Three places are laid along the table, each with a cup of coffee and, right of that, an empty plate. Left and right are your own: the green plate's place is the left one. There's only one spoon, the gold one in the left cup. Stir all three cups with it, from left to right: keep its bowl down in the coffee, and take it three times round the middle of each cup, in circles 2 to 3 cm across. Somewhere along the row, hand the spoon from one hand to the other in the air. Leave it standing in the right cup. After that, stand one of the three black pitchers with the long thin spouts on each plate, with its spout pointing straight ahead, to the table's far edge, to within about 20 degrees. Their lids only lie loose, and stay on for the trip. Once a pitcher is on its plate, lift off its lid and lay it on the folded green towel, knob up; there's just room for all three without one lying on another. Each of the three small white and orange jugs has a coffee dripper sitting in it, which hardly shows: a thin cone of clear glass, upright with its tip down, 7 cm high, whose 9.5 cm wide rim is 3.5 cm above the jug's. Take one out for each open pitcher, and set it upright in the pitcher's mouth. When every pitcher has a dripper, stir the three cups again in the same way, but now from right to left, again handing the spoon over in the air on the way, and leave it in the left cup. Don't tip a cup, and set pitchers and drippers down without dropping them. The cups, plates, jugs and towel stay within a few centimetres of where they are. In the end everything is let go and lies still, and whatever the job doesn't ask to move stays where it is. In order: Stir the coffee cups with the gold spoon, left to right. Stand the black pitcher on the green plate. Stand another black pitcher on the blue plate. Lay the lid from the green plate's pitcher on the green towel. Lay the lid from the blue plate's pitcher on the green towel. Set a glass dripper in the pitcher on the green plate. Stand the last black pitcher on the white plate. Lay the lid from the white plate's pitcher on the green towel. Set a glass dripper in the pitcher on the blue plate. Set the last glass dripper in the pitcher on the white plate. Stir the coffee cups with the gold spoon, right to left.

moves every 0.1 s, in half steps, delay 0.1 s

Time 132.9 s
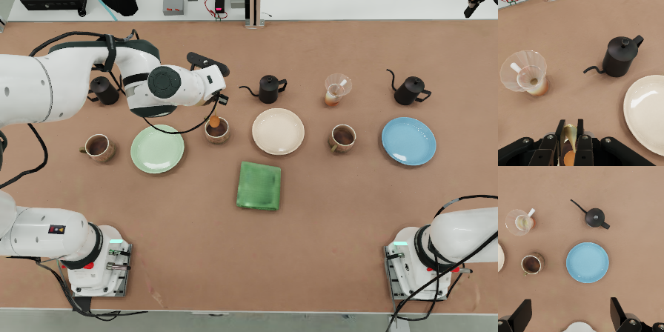C570 R639637394499600493600501499079e636590284 L473711391521585547590501457018e384595299

R500500500500500500464 L502586500
R500500500500500500481 L506600502
R500500500500500500488 L510604502494500496490
L506578508494500496490
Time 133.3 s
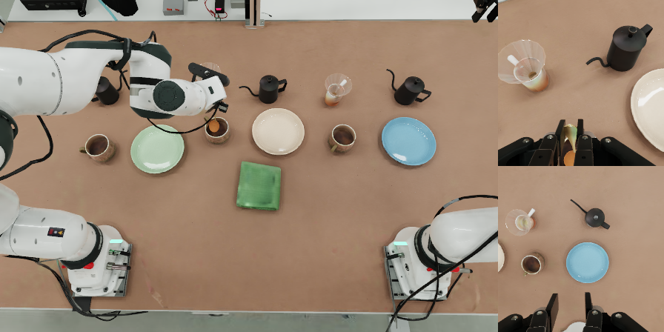C570 R639637394499600493600501499034e636590284 L471721391520585549591503458018e385597305

L500550514494500496490
L490522504
L482502492500498496490
L496494474
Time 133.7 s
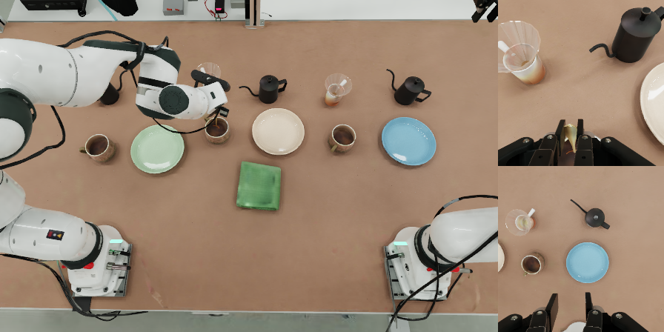C570 R639637394499600493600501499034e636590284 L470730392519586547591502459018e387601313

L507490460500496496490
L521492462500494498490
L526492472500494498490
L520490494500492500490
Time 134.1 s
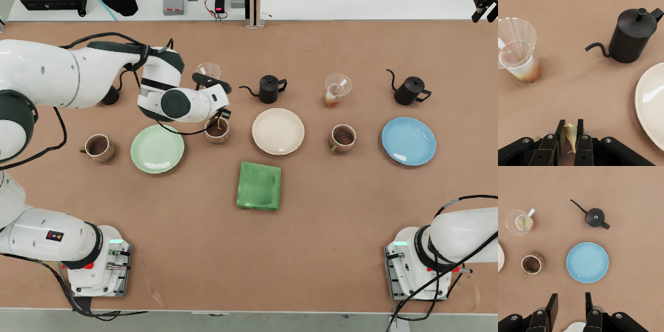C570 R639637394499600493600501499034e636590284 L473731390520586547592500461018e388601313

L518490514500492500490
L502492530498490500490
L491498536498490500490
L474506528496492500490
